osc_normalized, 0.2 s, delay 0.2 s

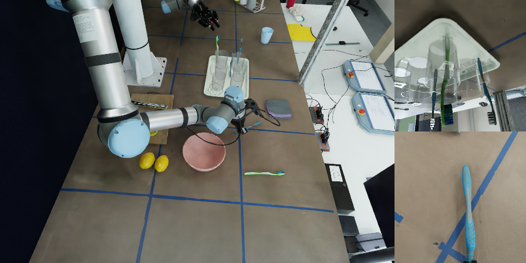R 584 -440 33, 23 13 -96, 49 -87 0, 6. L 435 187 214, 68 -57 -47, 67 74 7, 42. Camera 403 -1121 985, -3 57 -82, 100 7 1

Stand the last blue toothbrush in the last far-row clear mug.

[-0.007, 0.094, 0.182, -0.055, -0.073, 0.164, 1.00, 0.000, 0.000, 0.000, 0.000, 0.000, 0.000, 0.04]
